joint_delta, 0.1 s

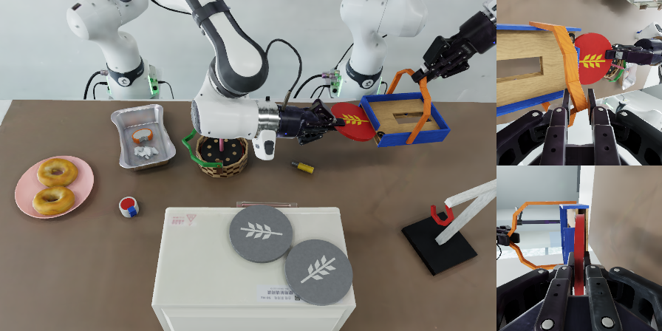R joints 46 20 -7 -107 100 122 -37, 439 207 213, -16 96 -23, 4 -23 -97, 11. L joints -25 -37 30 -133 -21 103 -4, 396 376 321, 8 -61 -79, 19 -77 61, 22. Camera 1059 -40 887, -59 4 -80, 2 100 3

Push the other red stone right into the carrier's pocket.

R494500501502496497499489 L504500500498509502502479
